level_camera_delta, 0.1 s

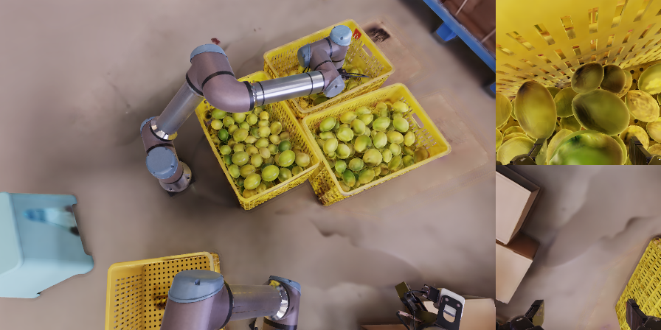R 438 729 -125, 39 87 29, -57 -2 82, 88. L 370 1005 717, 11 99 -6, -97 10 -23, 88. Camera 1158, 0 95 32, 100 0 0

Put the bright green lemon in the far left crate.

R500500500500500500501 L497482500500500501500
